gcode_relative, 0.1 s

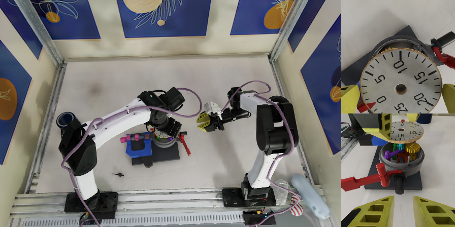R 274 -127 123, -12 93 -35, 99 13 -1, 17. L 254 19 140, 20 -8 -98, -45 -89 -2, 83. Camera -175 -7 977, 51 0 -86, -3 -100 -1

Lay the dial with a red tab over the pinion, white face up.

T1 G91 G1 X0.0 Y0.0 Z0.0 A0.0 B0.0 C0.0 S16.7
T2 G91 G1 X-0.3 Y0.3 Z-1.7 A0.0 B0.0 C0.0 S42.9
